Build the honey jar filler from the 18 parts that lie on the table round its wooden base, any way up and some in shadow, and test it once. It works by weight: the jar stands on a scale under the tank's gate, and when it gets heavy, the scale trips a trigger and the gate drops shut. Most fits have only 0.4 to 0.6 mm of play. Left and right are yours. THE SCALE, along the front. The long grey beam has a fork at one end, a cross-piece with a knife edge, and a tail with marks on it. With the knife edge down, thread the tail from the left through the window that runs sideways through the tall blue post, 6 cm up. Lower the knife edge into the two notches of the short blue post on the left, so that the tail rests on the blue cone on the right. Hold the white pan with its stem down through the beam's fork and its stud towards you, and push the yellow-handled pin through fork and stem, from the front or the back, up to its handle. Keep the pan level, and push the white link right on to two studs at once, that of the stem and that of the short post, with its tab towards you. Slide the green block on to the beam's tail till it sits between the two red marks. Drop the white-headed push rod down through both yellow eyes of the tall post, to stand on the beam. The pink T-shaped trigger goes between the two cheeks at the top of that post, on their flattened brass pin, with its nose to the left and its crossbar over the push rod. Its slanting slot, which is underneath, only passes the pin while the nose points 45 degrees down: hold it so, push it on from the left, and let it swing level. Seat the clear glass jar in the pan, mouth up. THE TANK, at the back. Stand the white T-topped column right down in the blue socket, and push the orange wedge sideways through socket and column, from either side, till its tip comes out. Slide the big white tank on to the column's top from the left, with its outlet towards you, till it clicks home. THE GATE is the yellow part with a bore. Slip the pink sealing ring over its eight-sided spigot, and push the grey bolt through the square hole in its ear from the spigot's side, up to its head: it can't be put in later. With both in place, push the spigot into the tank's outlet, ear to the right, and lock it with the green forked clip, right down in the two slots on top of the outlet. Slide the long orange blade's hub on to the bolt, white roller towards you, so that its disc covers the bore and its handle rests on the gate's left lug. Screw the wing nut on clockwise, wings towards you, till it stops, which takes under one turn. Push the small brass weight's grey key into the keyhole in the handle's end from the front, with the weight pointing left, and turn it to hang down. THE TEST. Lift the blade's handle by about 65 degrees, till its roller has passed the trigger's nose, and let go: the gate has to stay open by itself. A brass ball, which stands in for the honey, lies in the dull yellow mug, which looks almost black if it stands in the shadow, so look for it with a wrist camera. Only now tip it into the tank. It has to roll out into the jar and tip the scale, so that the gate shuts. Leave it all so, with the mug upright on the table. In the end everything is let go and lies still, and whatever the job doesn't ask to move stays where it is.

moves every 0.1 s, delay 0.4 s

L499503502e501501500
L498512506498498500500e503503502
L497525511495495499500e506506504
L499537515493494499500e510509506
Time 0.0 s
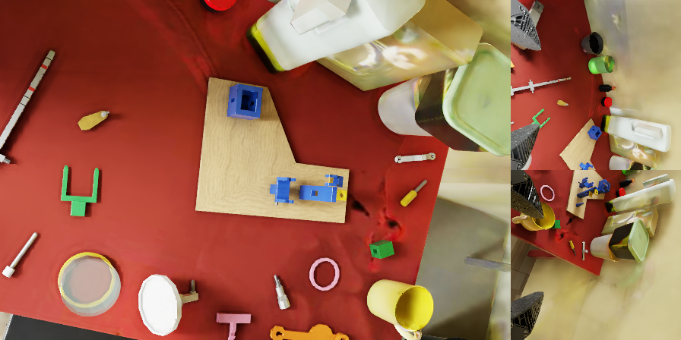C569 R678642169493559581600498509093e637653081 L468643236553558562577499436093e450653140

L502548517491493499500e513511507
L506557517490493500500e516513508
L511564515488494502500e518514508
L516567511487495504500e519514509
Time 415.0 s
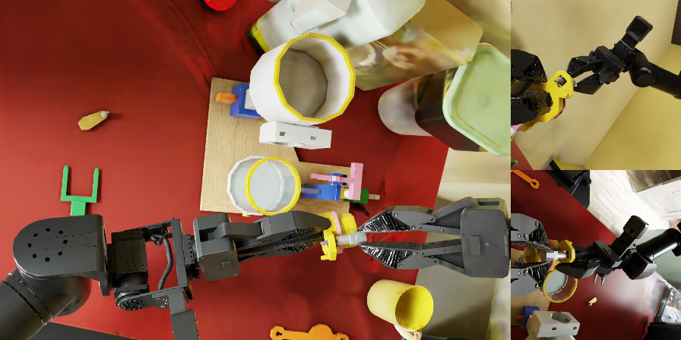C569 R594653229432574496482489598016e669577157 L588660232593468518536575445010e463659178

R496500499
R497500499
R497499500
R497499500
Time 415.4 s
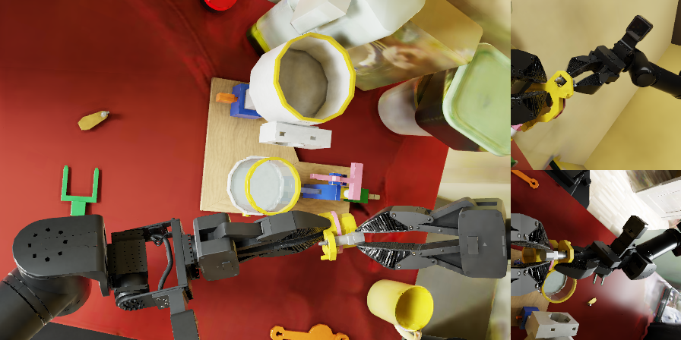C569 R594654229432573495482490598016e669577157 L588660232593468518536575445010e463659178

R497499500
R498499500
R498499500
R497500500
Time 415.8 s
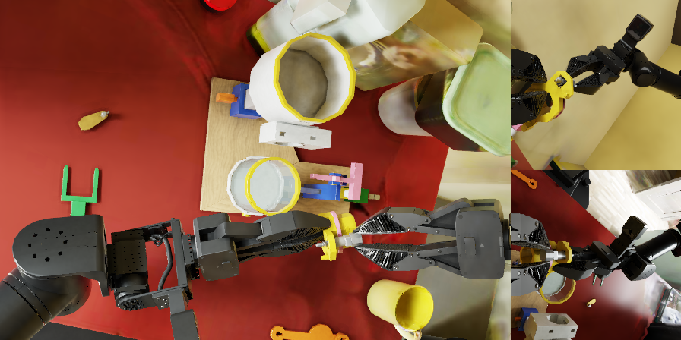C569 R593654228432573495482490598016e668577157 L588661232593469518536575445010e463659178

R496500500
R496500500
R497500500
R497500500
R497500500
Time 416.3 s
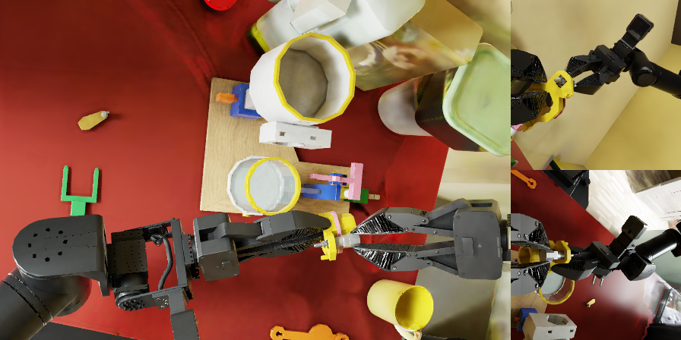C569 R592654228432573495482490598016e668577157 L588661232593469518536575445010e463659178

R496500500
R496500500
R496500500
R497500500
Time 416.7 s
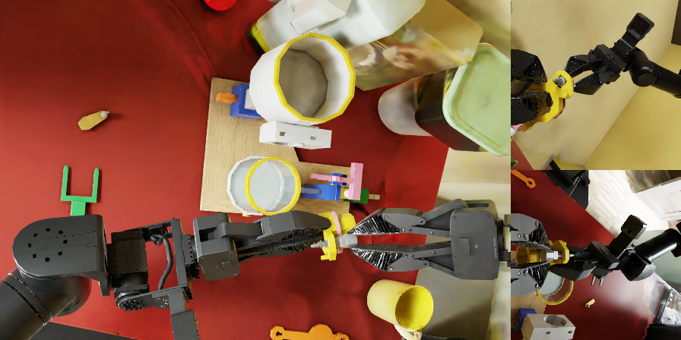C569 R591654228432573495482490598016e668577158 L588661232593469518536575445010e463659178

R497500500
R497500500
R496500500
R496500500
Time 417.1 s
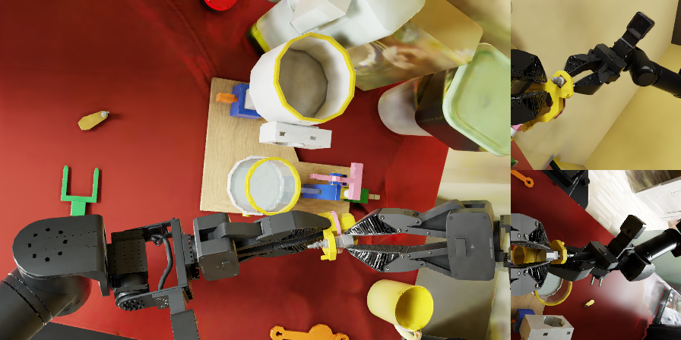C569 R591655228432573495482490598016e668577158 L588661232593469518536575445010e463659178

R496500500
R497500500
R497500500
R497500500
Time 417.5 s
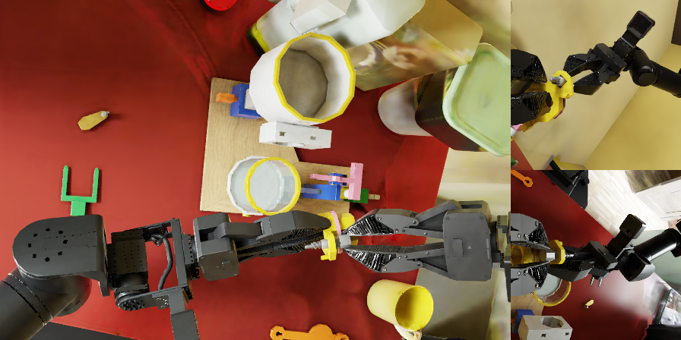C569 R590655228432573495482490598016e668576158 L588661232593469518536575445010e463659178

R496500500
R496500500
R497500500
hold
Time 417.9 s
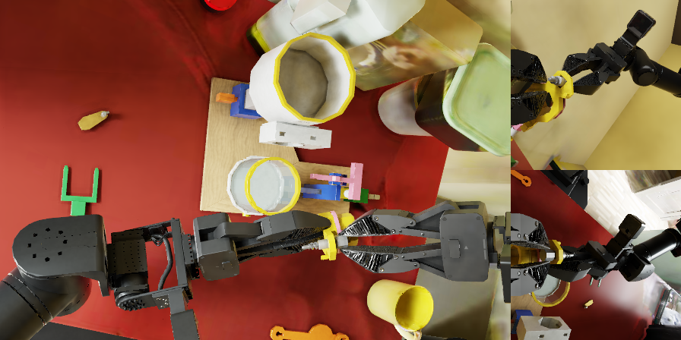C569 R589655228432573495482490598016e667576159 L588661232593469518536575445010e463659178

R500500500
hold
R501499500
R502499500
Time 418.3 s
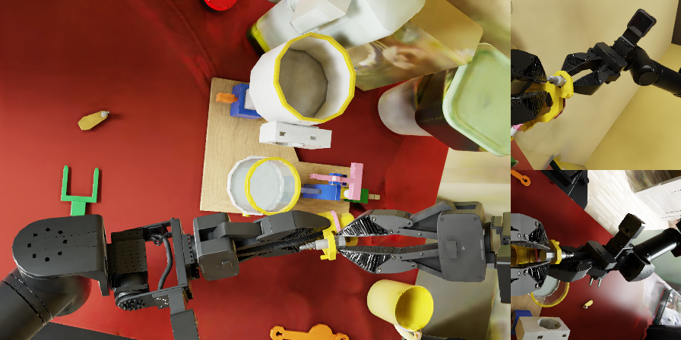C569 R588655228432573495482490598016e667576159 L588661232593469518536575445010e463659178

hold
hold
hold
R501499500500500500514
R501500500500500500508
R501500500500500500506
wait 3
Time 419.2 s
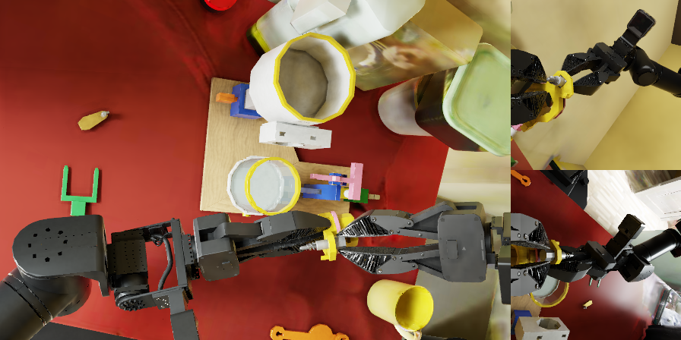C569 R589655227432573495482490598022e667577159 L588661232593468518536575445010e463659178

R504496501
R507492501
R512478502
R515467502
R521462497
R524463490
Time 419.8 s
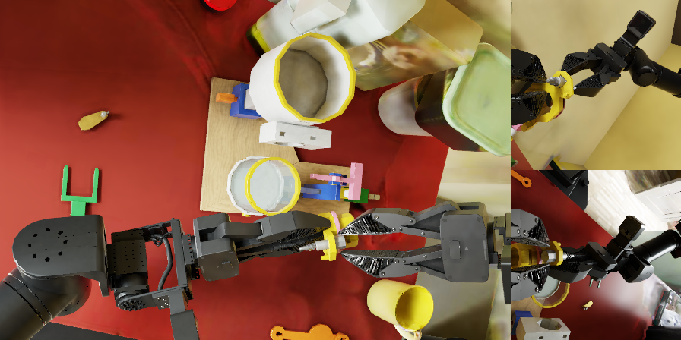C569 R591653227432573494481491598023e668575157 L588661232593468518536575445010e463659178

R525467481
R525471476
R515485484
R506497495
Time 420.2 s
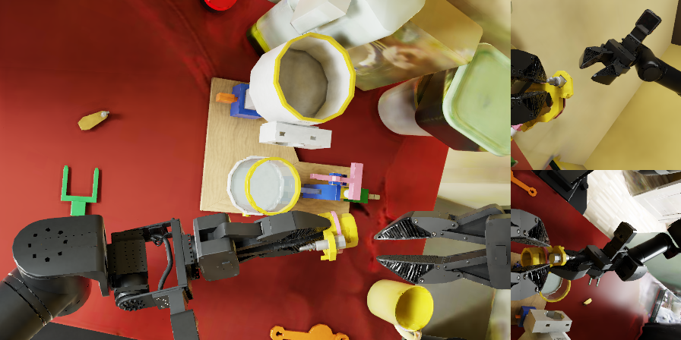C569 R598641225432573494481490598023e671573151 L588661232593468518536575445010e463659178

R500503497
R501503498
R501503498
R501503498
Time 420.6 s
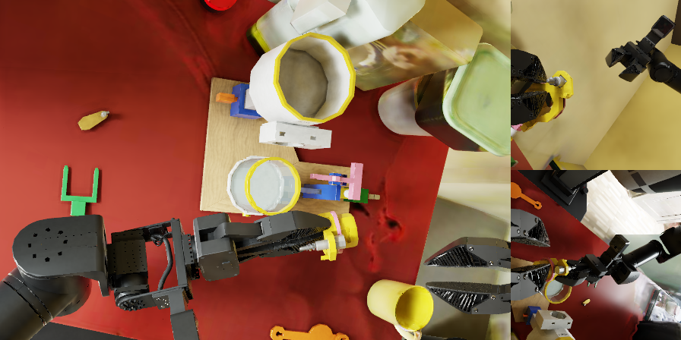C569 R604633220432573496482489598023e674572142 L588661232593468518536575445010e463659178

R500502499
hold
hold
hold
hold
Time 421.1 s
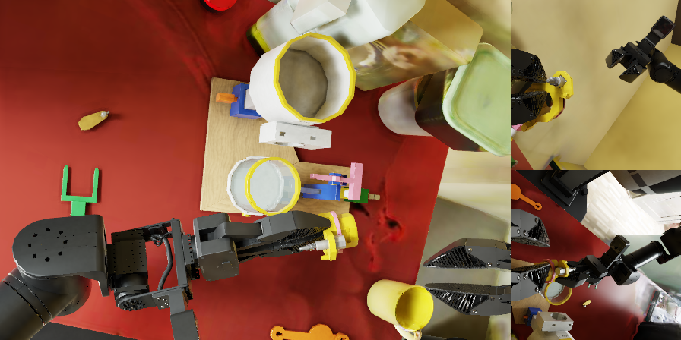C569 R604633219432573495482490598023e674571142 L588661232593468518536575445010e463659178

L505499499503501502491e501500502
L517495496509503506491e504499508
L531488493517504510491e509498515
L542480494525504514491e513497521
L546473500531503517491e517495526
L544461512535499517491e520493530
L539449524537493516491e521490532
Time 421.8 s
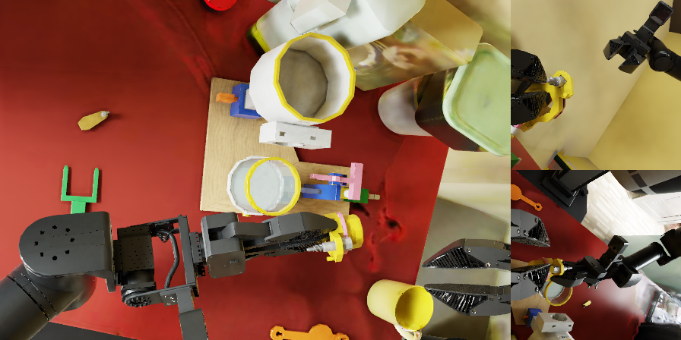C569 R604634219432573495482490598023e674571142 L597660231597479510524588458010e466658183

L531434531537489513491e520487532
L521421533535486508491e520485531
L511414531531484503491e518484528
L503417522525485500491e515486523
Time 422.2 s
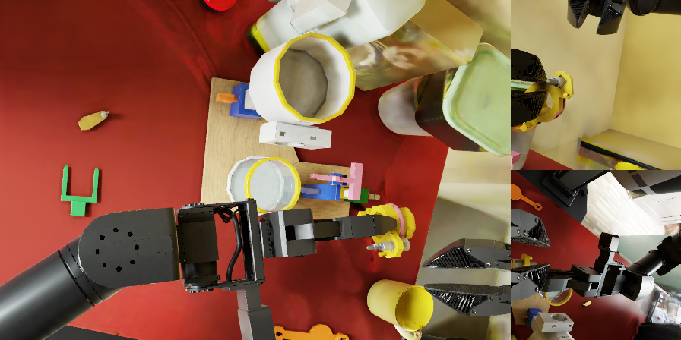C569 R604634219432573495482490598023e674571142 L612650236600500509501600500010e472656192

L499430513518489499491e512488517
L498455505511493498491e508492511
L499480502505497498491e503497504
L500497498
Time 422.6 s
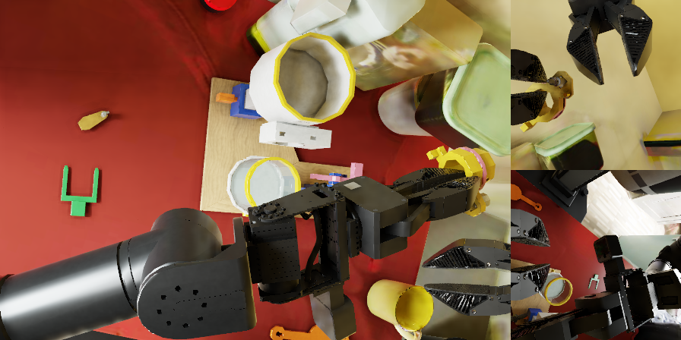C569 R604634219432573495482490598023e674571142 L617616250594499533486589543010e479650202

hold
hold
hold
L501504502500499501491e501500500
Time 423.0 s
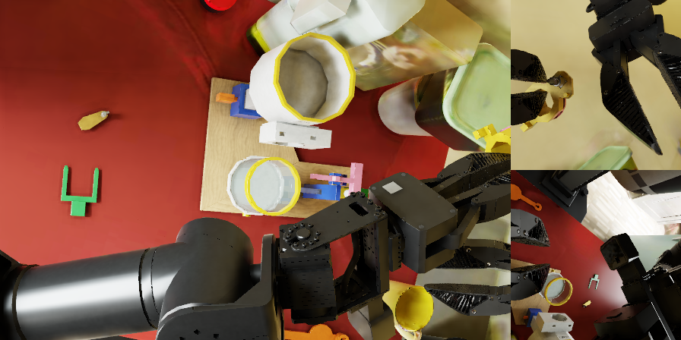C569 R604634219432573495482490598023e674571142 L616608251593495537486586548010e481648205

L503515508499496503491e503502499
L504532516498491506491e506504497
L505546521498487509491e509507495
L505558520498484511491e512509494
L502563516498483511491e514511492
L499564509499482511491e515512490
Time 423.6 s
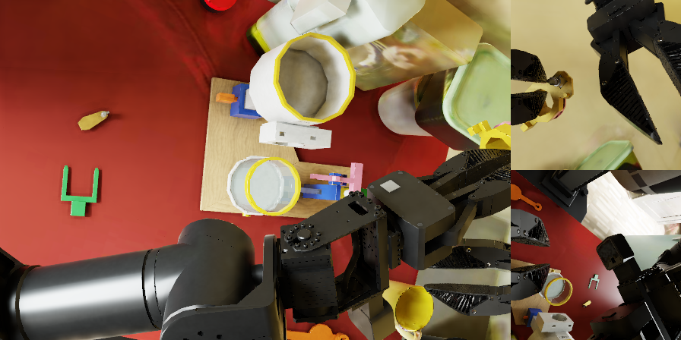C569 R604634219432573495482490598023e674571142 L617613255590498543479586547010e482649205

L496561501501482511491e516512489
L495555490503483509491e517512488
L493547480504485507491e516512487
L493539469504487505491e515511487
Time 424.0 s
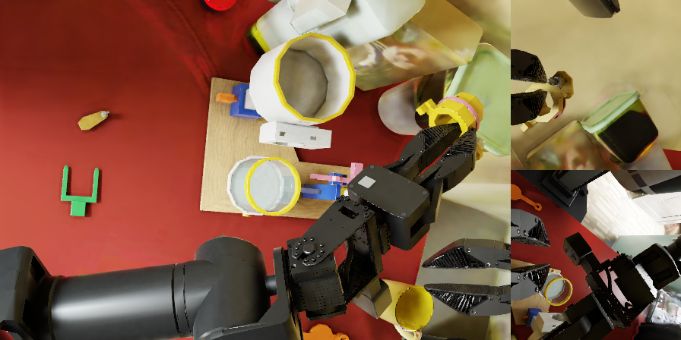C569 R604634219432573495482490598023e674571142 L616636264575511565455581537010e487653202

L494529462505490502491e515510487
L495521456505493499491e513509487
L495516455505495498491e511508488
L497512457504498497491e510507489
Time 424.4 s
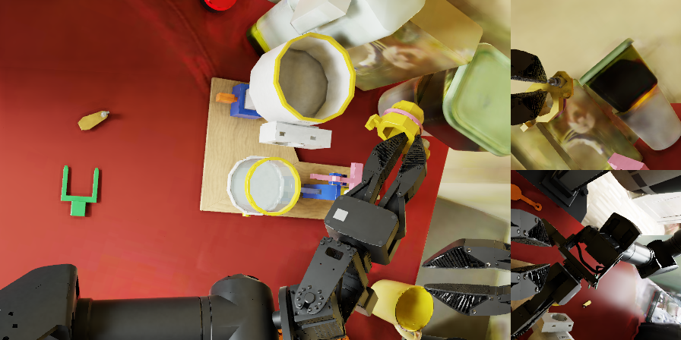C569 R604634219432573495482490598023e674571142 L612653259555513582439574529010e493657197

L498510462503500497491e508506491
L498507471502500497491e506504493
L499505481e504503495
L500502492e502501498
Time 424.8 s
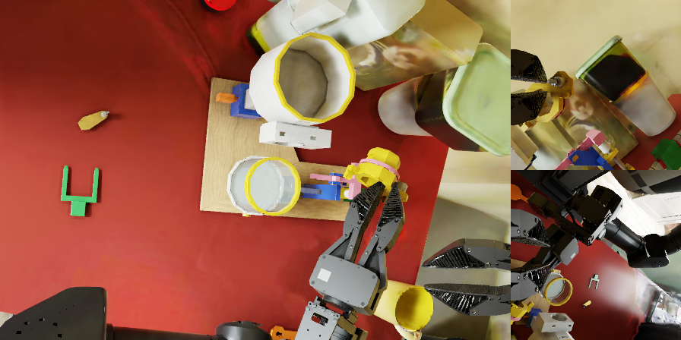C569 R604634219432573495482490598023e674571142 L609658241548503587440574531010e498661193

L500501498
hold
hold
hold
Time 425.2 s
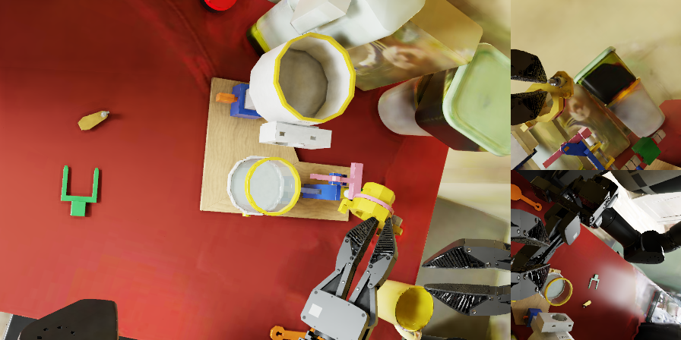C569 R604634219432573495482490598023e674571142 L608659234549501587442575532010e500662190

L494499504501497499491e499503495
L476499516502489499491e496510482
L452504529501478501491e492516466
L434512534501472504491e489518457
L430518529500473505491e489515458
L447519519499480505491e491509471
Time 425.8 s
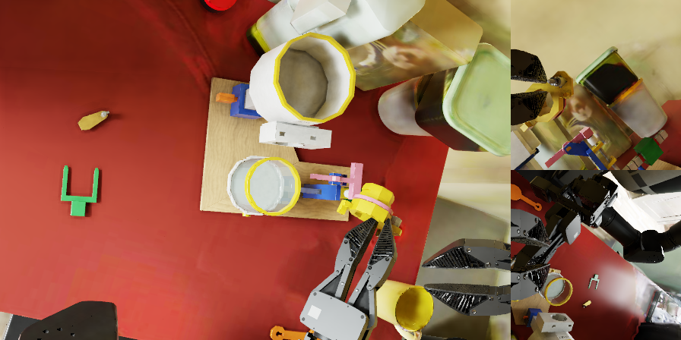C569 R604634219432573495482490598023e674571142 L602658238539498592439574528010e498664185

L475511509499491503491e496504487
L494503503
hold
hold
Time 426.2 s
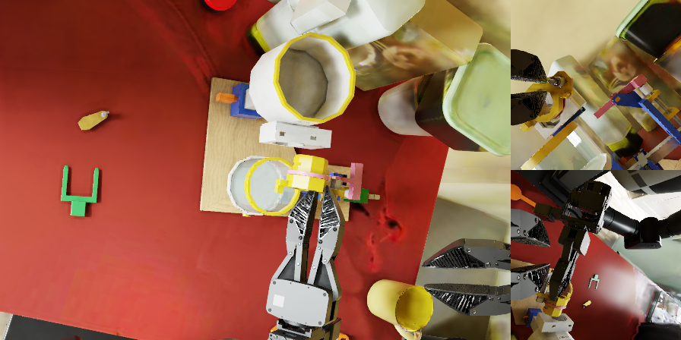C569 R604634219432573495482490598023e674571142 L580663247510498599429570508010e495669174

hold
L499500501
L499500502
L500500503
L500500503
L500499503
L500499503e501497511
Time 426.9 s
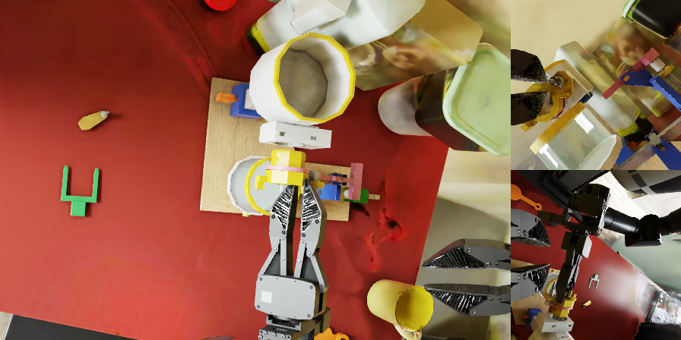C569 R604634219432573495482490598023e674571142 L579663248509499600429570508010e495669173

L500499503e501497512
L501499503
hold
L500500502
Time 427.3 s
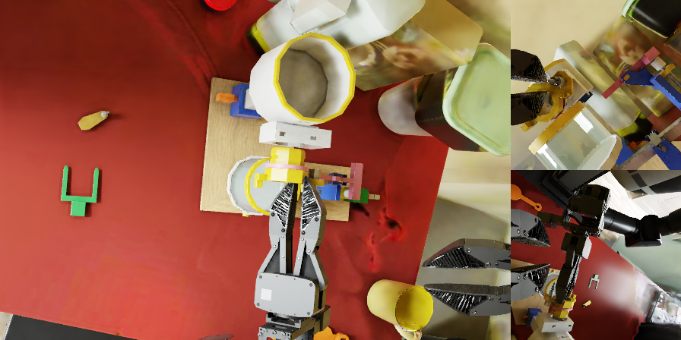C569 R604634219432573495482490598023e674571142 L579664249509499600429570507010e495669173

L500500502
L500500503
L500500503e501497509
L500499503e501497510
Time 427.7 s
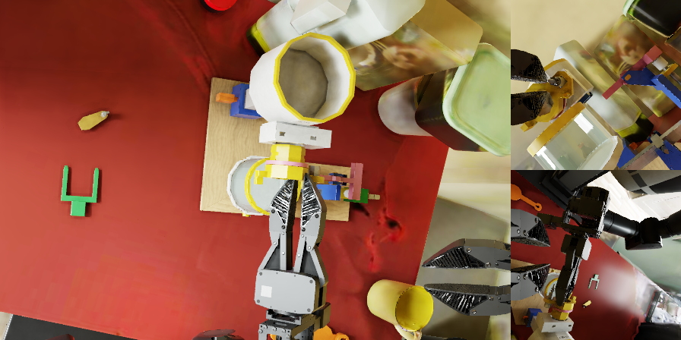C569 R604634219432573495482490598023e674571142 L579663250509499600429570507010e495668176

L501499502
L501500502
L500500502
L500500502
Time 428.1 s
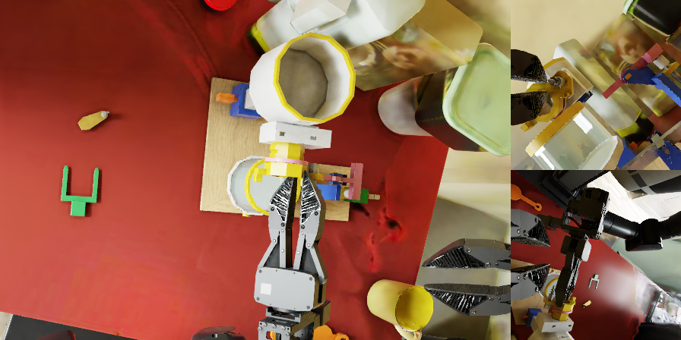C569 R604634219432573495482490598023e674571142 L579663250509499600429570508010e495668177

L500500503
L501500503
L500500503
L500500503
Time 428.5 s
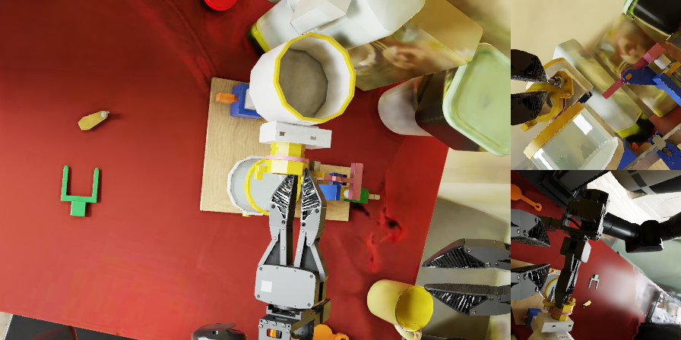C569 R604634219432573495482490598023e674571142 L579663251509499600429570507010e495667179

L500499503e502497507
L500499503e502497508
L501500503
L501500503
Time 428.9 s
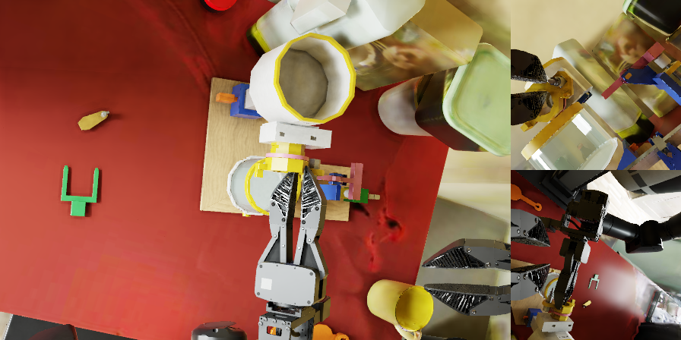C569 R604634219432573495482490598023e674571142 L579663252509499600429570508010e495667180

L500500503
hold
L500500502
L501500503
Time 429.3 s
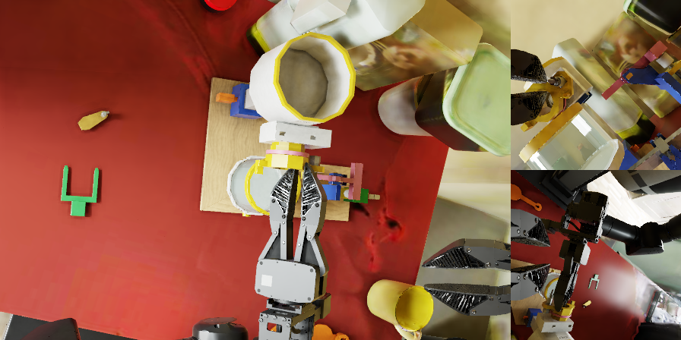C569 R604634219432573495482490598023e674571142 L579663253509499600429570507010e495666181

L501500503
L500499503
L500499503
L500499503
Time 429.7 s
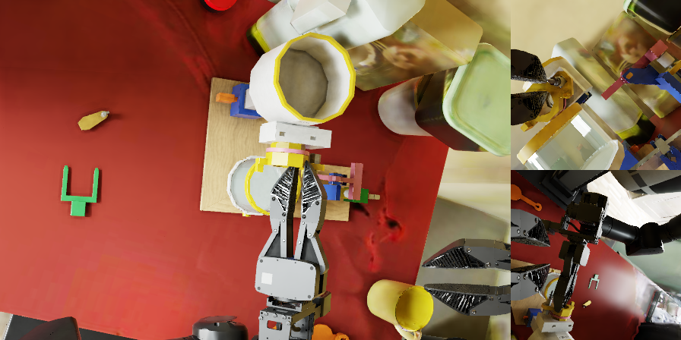C569 R604634219432573495482490598023e674571142 L580664254509499600429570508010e495666181

L500500503
L500500503
L500500503
L500499503e502497507
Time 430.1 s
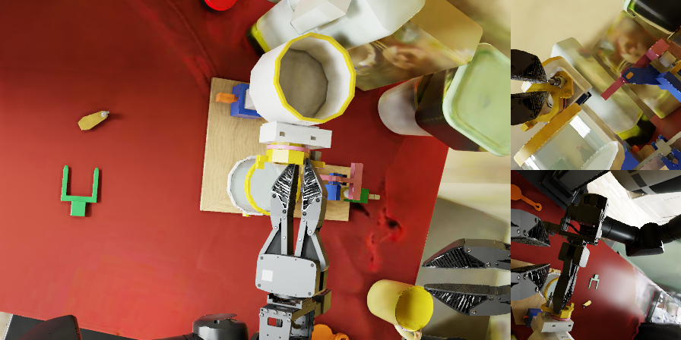C569 R604634219432573495482490598023e674571142 L580663254509499600429570508010e496666182

L500499504e502497507
L501500503
hold
hold
